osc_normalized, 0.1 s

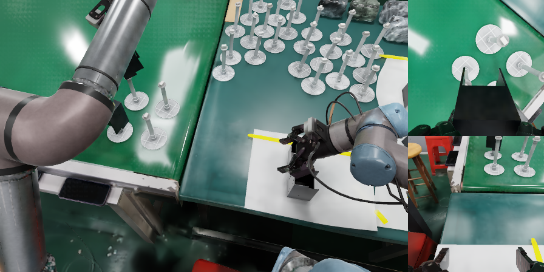R 394 -179 147, 12 64 -76, 98 -18 0, 87. L 702 308 269, -18 22 -96, -92 -38 8, 63. Camera 9 8 880, 53 4 -85, 2 -100 -4

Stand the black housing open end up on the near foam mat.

[0.007, 0.011, 0.009, 0.034, -0.003, 0.001, -0.99, -0.009, -0.011, 0.008, -0.041, -0.006, -0.015, 0.46]
